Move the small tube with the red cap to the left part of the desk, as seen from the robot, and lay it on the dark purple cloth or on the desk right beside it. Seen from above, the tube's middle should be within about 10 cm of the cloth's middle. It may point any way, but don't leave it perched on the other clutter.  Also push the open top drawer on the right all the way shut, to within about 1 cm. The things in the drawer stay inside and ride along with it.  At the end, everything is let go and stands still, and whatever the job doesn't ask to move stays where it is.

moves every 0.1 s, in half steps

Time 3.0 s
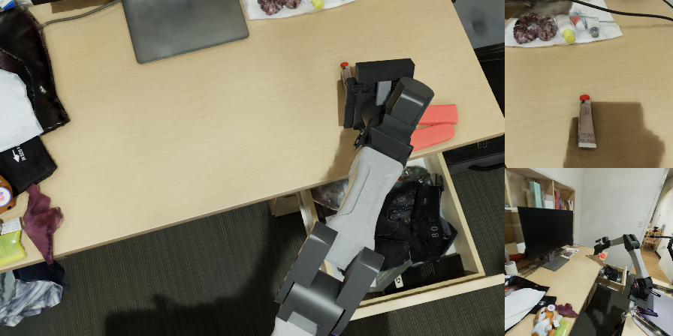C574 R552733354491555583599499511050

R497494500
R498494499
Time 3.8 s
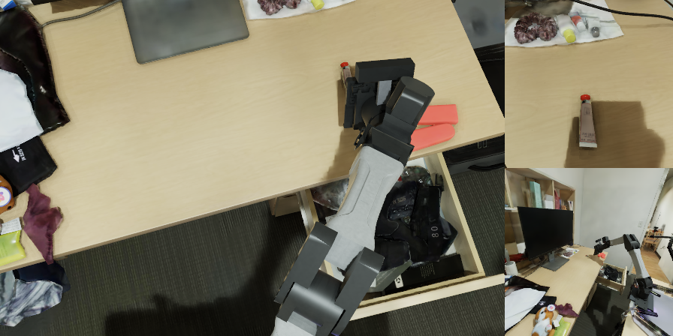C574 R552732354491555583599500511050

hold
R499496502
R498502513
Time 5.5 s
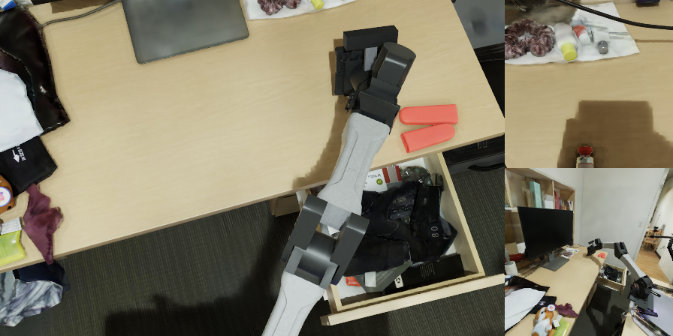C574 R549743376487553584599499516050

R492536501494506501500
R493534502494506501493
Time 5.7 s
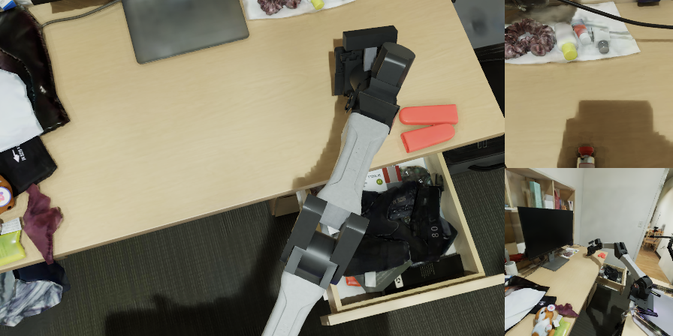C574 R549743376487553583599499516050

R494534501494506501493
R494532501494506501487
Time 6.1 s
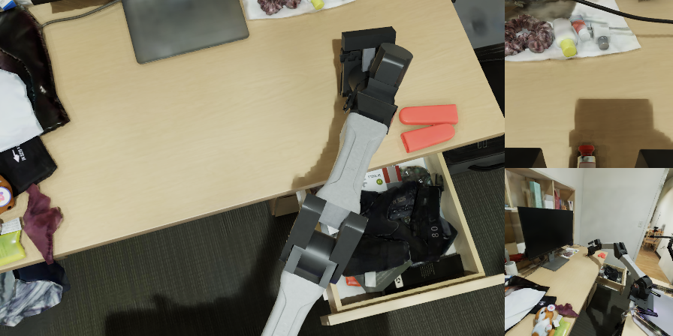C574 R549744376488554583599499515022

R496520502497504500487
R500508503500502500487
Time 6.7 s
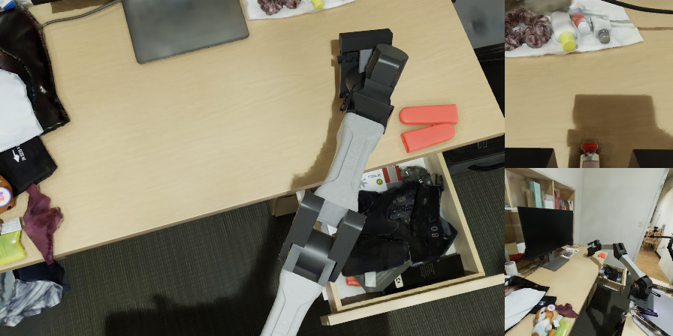C574 R548747376489556582599500513014

hold
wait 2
R504480505506500499490
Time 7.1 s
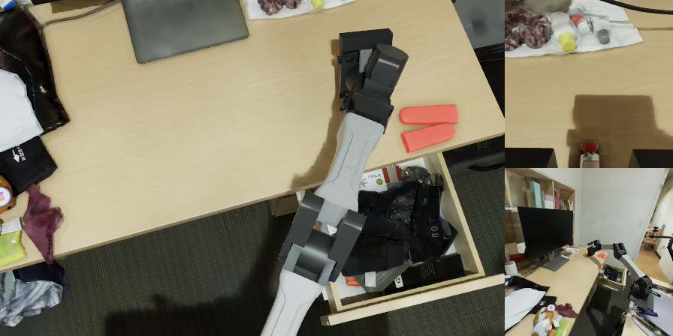C574 R548747376489556582599500513014

R504462508510500497490
R503426510514498495490
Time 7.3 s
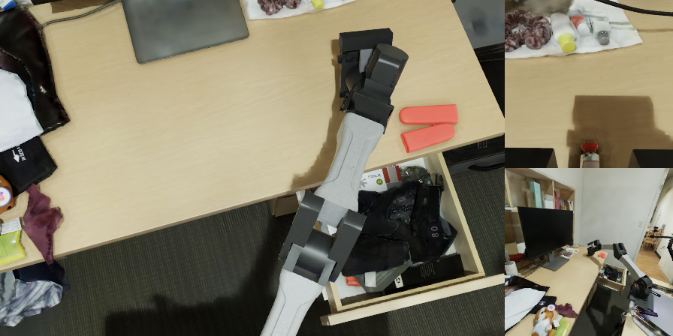C574 R548747377489555583599499513014

R500392510519498494490
R483360490518496493490
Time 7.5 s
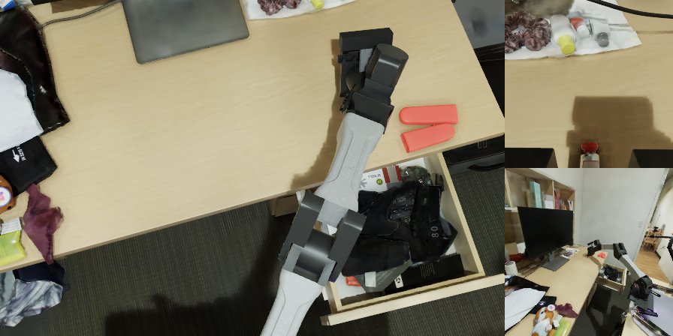C574 R548746376489555583599499513014

R467326470519494492490
R447306460522492491490
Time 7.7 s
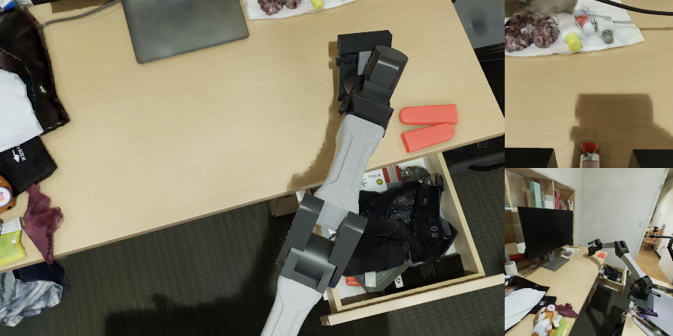C574 R546741372489556582599500514014

R435302464528492489490
R419334461527490488490
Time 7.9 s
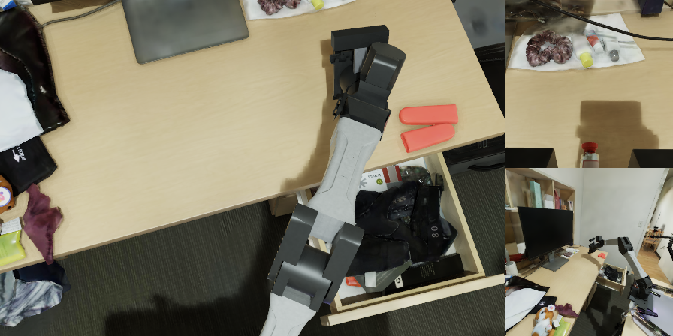C574 R541729369488553584599498516014

R408374453523492490490
R396416445516492492490
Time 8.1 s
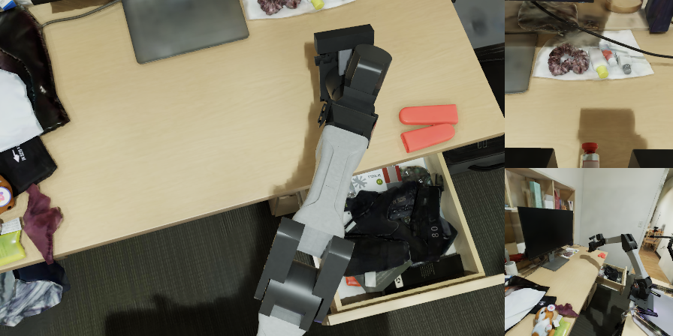C574 R532723365486551585598496519014

R390440437514494495490
R380450430512494497490
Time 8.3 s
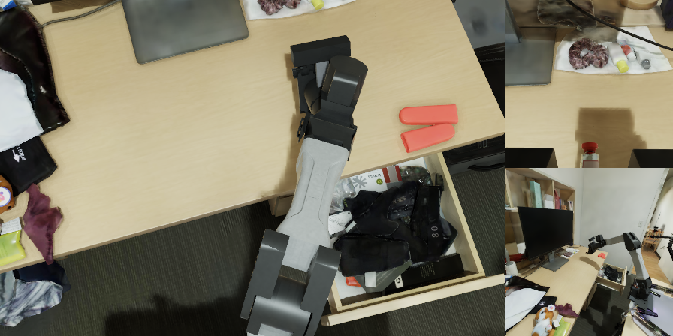C574 R523724358484552584598496521014

R375448423512496497490
R370444420512496497490
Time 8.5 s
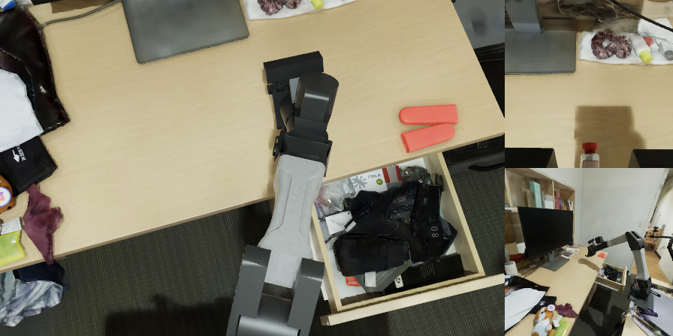C574 R514726353482554582597497523014

R369444419514496498490
R367448417513498500490
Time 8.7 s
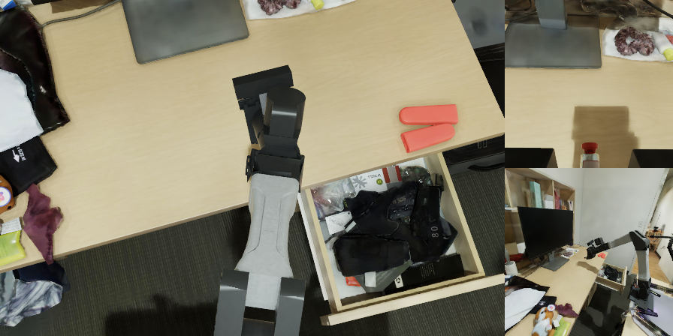C574 R499725344480554581596496527014

R369458414510498500490
R372466414509500502490
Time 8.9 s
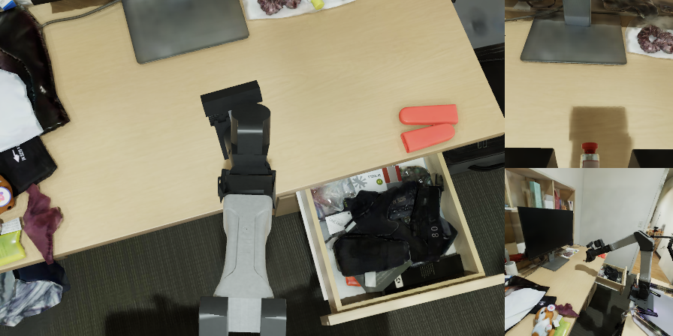C574 R487725337477555580595496530014

R376470412509500502490
R378476413509502502490
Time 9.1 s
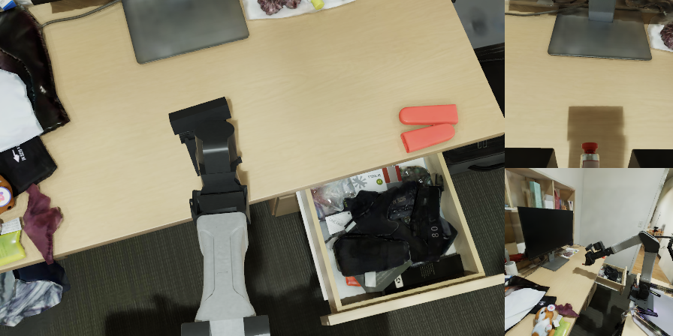C574 R476725329475556579594496532014

R378480413509502502490
R378484413510502503490
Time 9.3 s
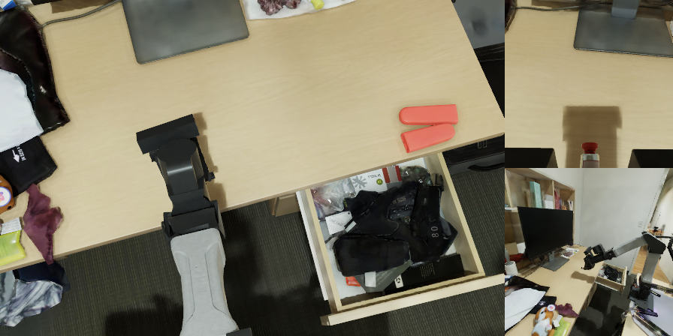C574 R464727322474556578593495535014

R381488413509504504490
R384494415508504506490
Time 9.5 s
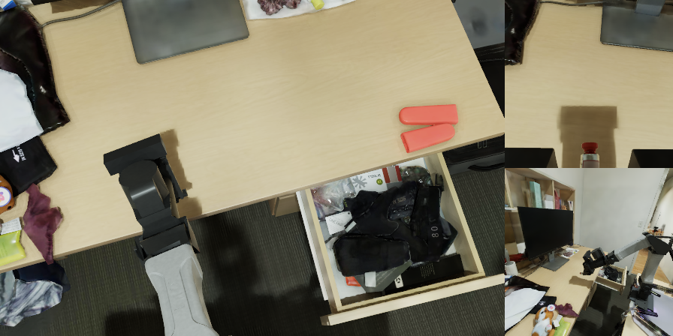C574 R452729314472557577592494538014

R384496418507504508490
R393498422507502508490
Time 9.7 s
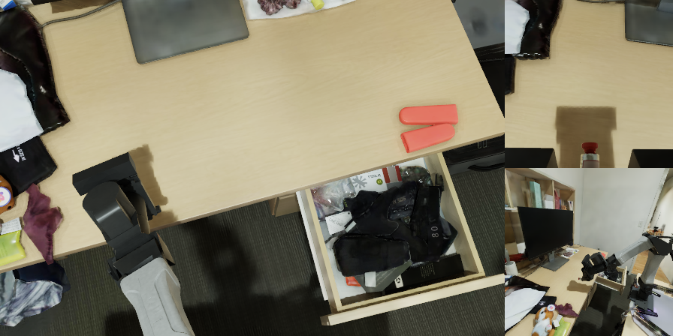C574 R440730307469557576591494541014

R401504428506502509490
R423512439503502510490
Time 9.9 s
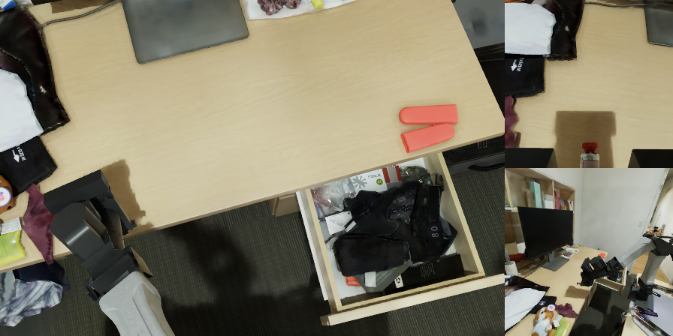C574 R433729302467555576590495543014

R440522450498502506490
R463518462496504505490
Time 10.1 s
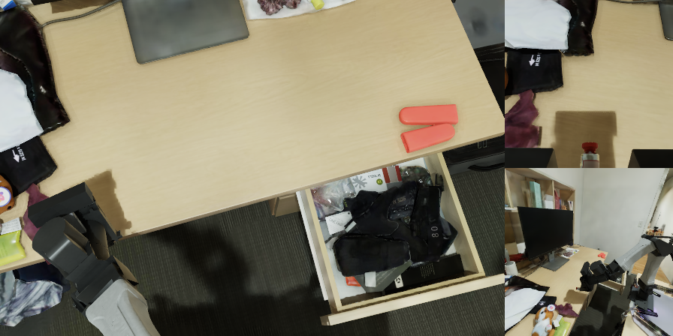C574 R425732297465556575590497544014

R475510474499502504490
R487496488501502506490
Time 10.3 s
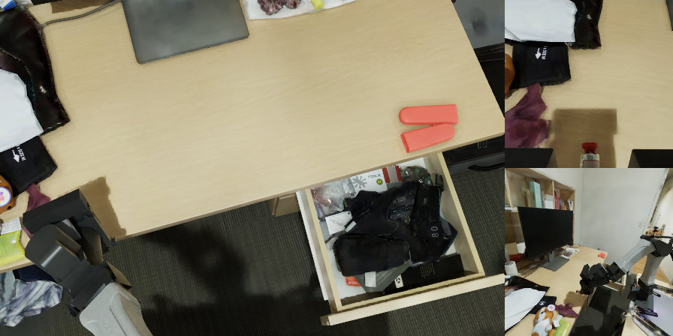C574 R423734295465557575590497544014

R495490496502502504490
R500488500502504504490
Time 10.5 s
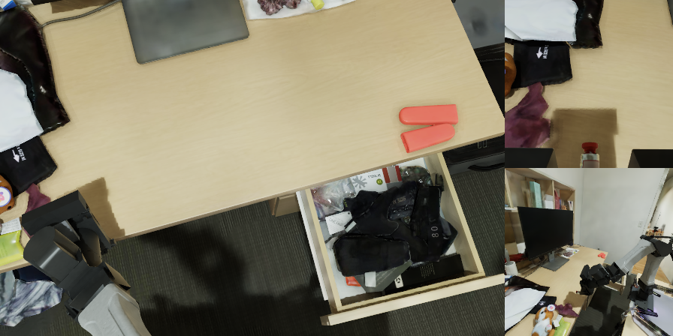C574 R423734294465557575590497544014

R500488500
R498488499
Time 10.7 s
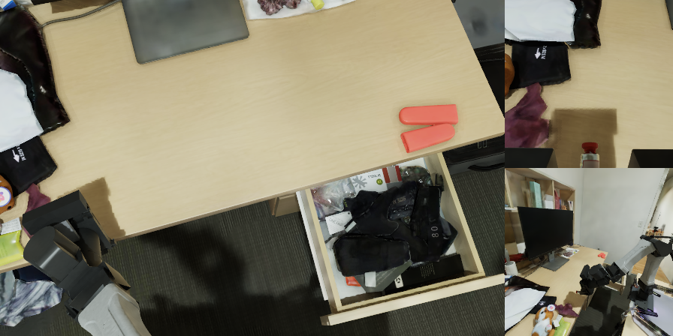C574 R423734294466557575590497543014

R498488499
R498488499
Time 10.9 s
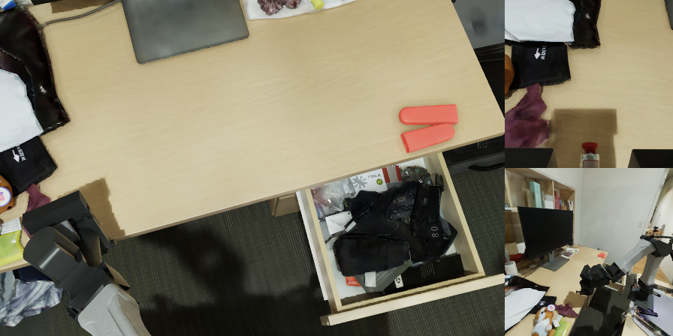C574 R423734294466557575590498543014

R498488499
R498488499
R498488499
R500488500
R500490500
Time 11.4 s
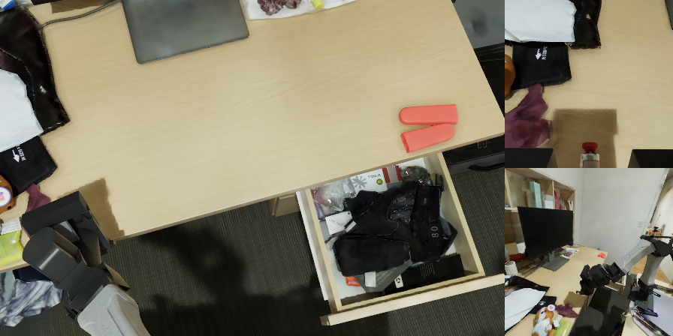C574 R423734294466556575590498543014

R500490500
R500494500
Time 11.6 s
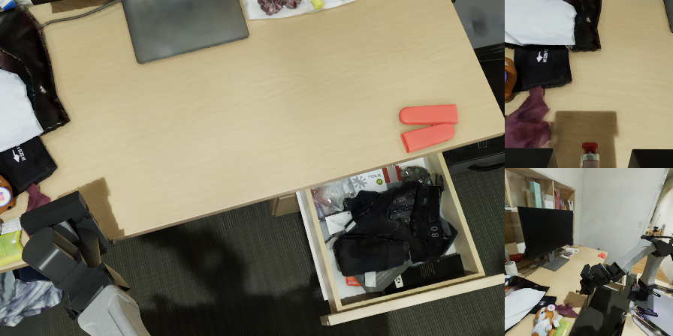C574 R423733294465556576590498543014

hold
hold
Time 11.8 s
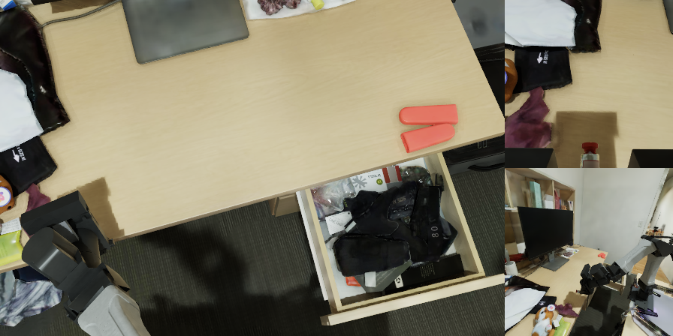C574 R423733294465555576590498543014

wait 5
R490504510502498501490
R480508520504498505490
R467520538504498505490
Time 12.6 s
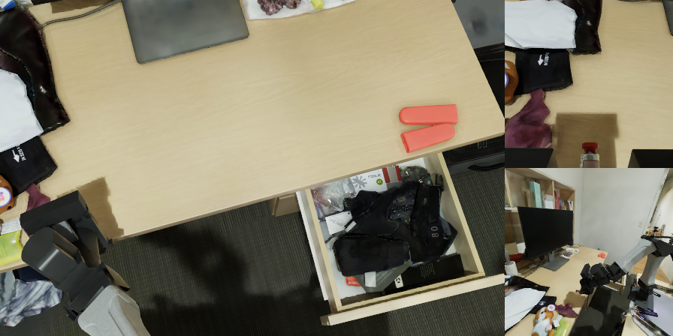C574 R422732295465554576590499543014

R456534552
R451546558
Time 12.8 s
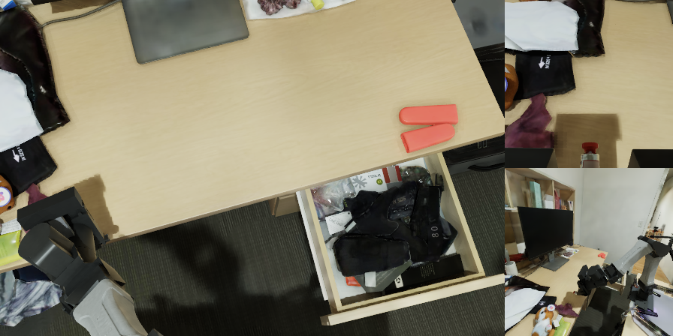C574 R419735298465554576590499543014

R450546560
R459538554
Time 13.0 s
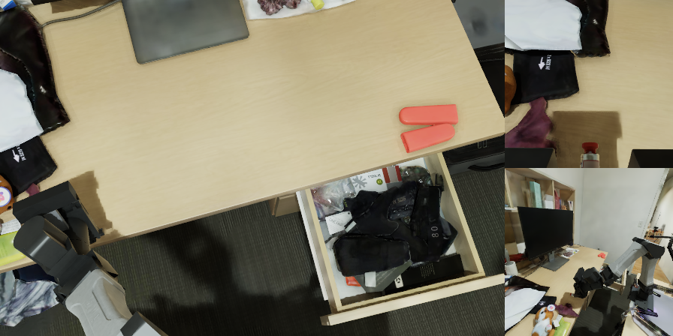C574 R415739301465554576590499543014

R468534549
R478534539
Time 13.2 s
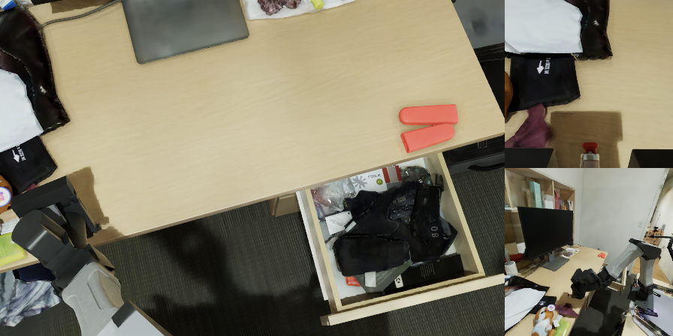C574 R414741303465554577591499542014

R482536531
R488540526498496499490
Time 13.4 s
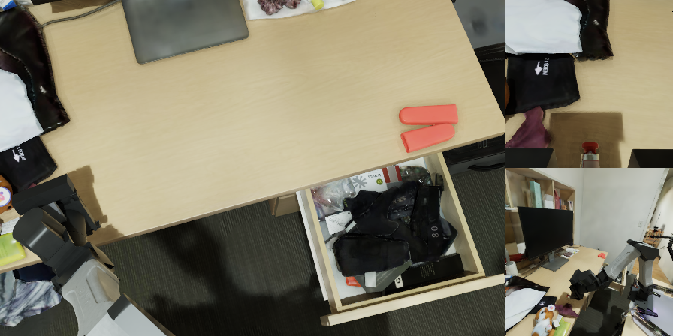C574 R413742305465553577591499542014

R493542520496496495490
R494534518497496498490
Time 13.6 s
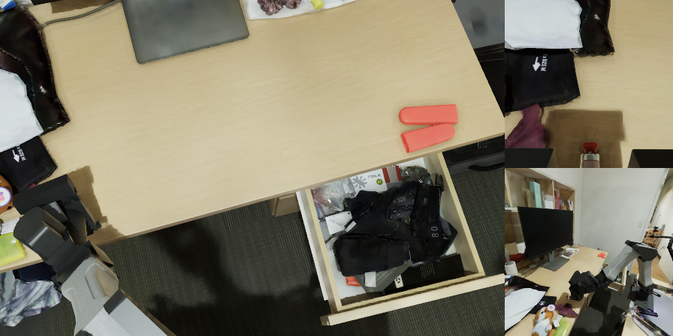C574 R413745305466555576591499542014

R495524516
R495518516498496499533
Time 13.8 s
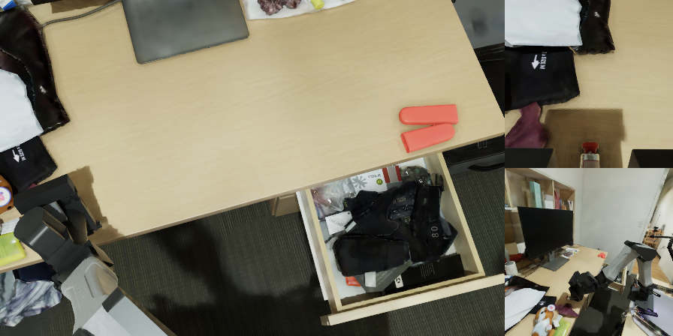C574 R413745305466555576591499542016

R495516516498496499533
R495516516498496499529
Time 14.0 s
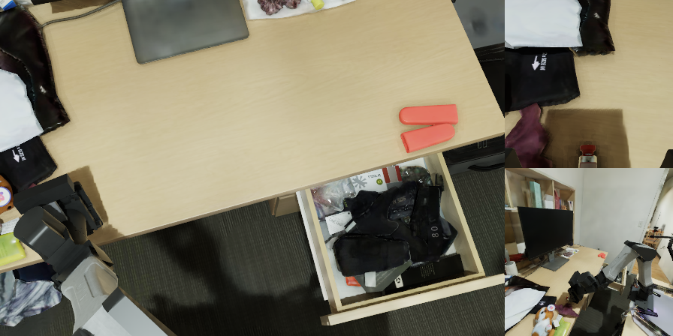C574 R413745305466555576591499542039

R496518515498496499507
R497518510
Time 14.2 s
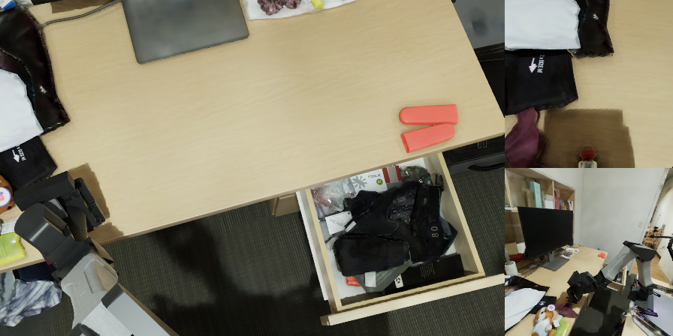C574 R412746307466554577591499541047

R499514504
R496506499
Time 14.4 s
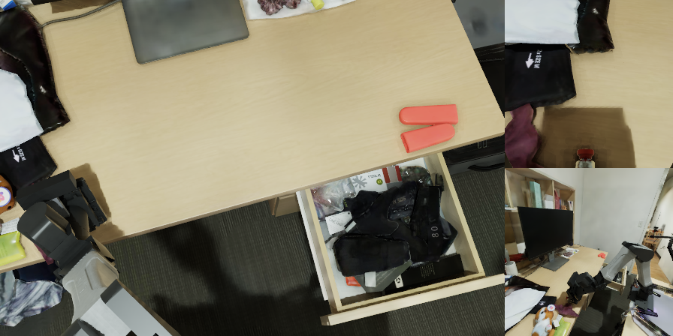C574 R413748307466555576591498542046

R494498501
hold
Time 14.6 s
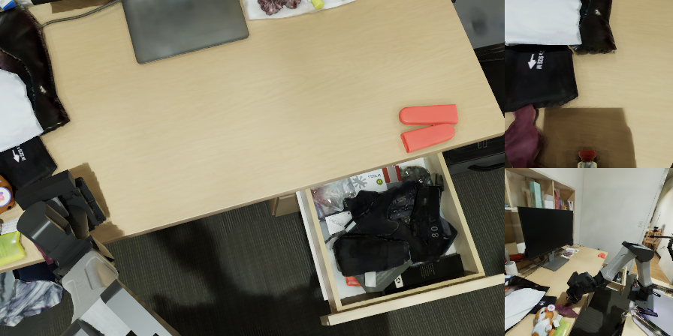C574 R412747307465555576590498543046

hold
hold
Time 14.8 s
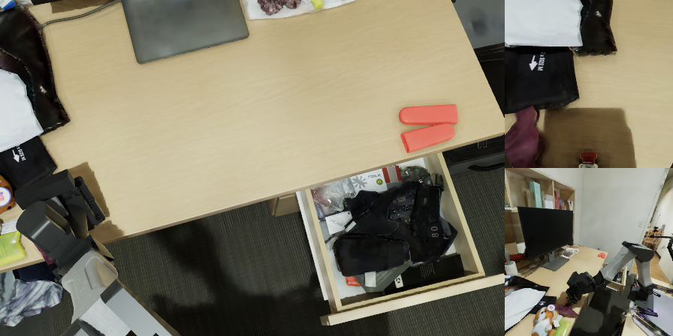C574 R412747307465555576590499543046

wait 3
R499486502502500501500
R498470503505500504500
R495442506510500507500
R494414508513500512500
R511376508508508519500
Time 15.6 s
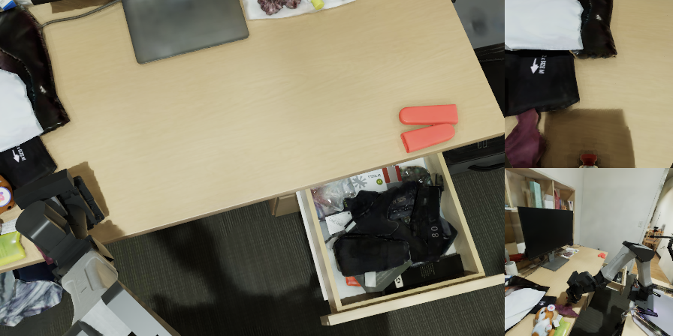C574 R412744308464553577590499543046

R529344504501516526500
R572350497492524531494
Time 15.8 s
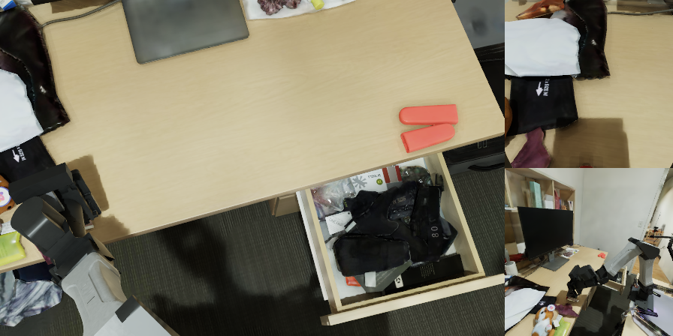C574 R412736309463550578591502542046

R605376487484528535494
R639434465476530532494
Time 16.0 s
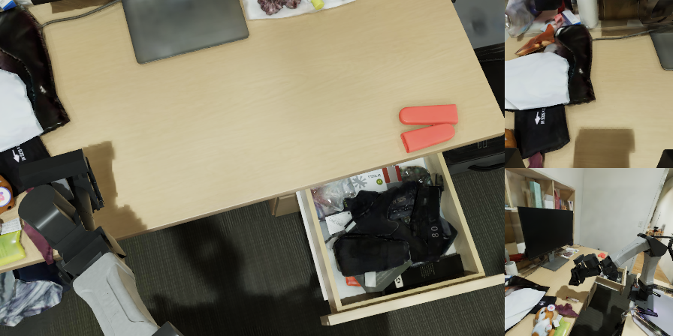C574 R421718312464543583593515533038

R661492439467528528500
R670538420460524523494
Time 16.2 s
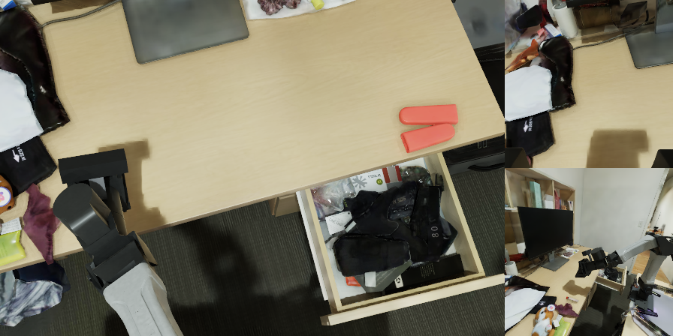C574 R431714311466543584594521527033

R667548415459522524500
R660538417462522527495
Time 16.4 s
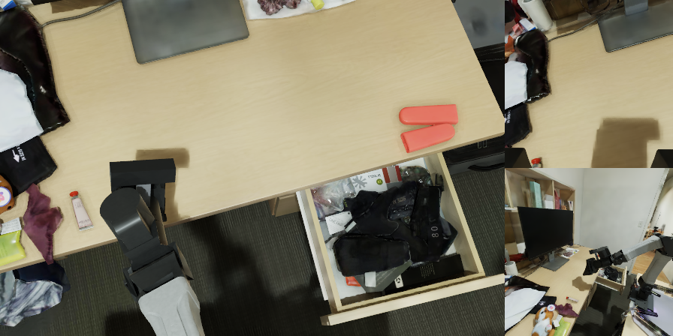C574 R450718307472549582594530514032

R650526420464522531500
R638522423469520532500
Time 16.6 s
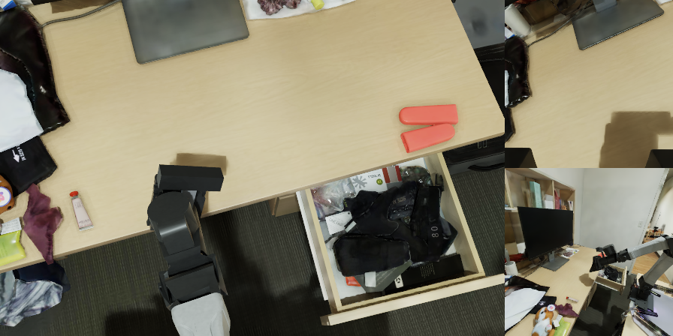C574 R464718304476551582593537505029

R628528423469518532500
R615536421468514529496
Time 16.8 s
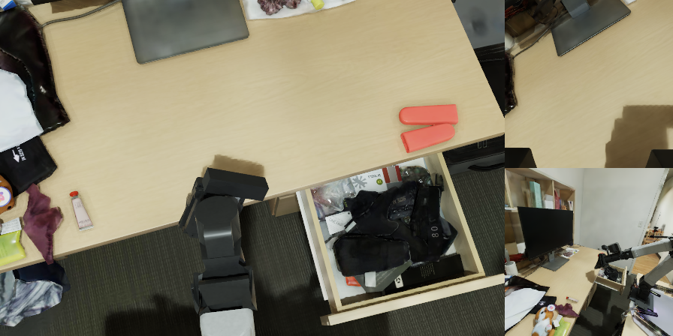C574 R477717302479553582590544495028

R605538421470512527500
R597538421472510527495
